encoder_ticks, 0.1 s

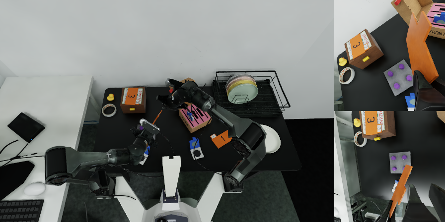R joints 44 96 -90 5 61 52, 301 -1 333, 27 37 -89, -13 -90 -41, 21. L joints -72 75 -32 70 46 -85, 221 88 250, 74 -17 -65, -49 -80 -35, 3. Camera -167 10 1078, 51 -2 -86, -5 -100 -1
2546,3135,1030,2101,2746,2639,21,1225,2902,1682,2844,2567,1079,3

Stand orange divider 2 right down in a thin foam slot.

2501,3058,1078,2128,2749,2452,21,1269,2809,1635,2681,2468,1398,0
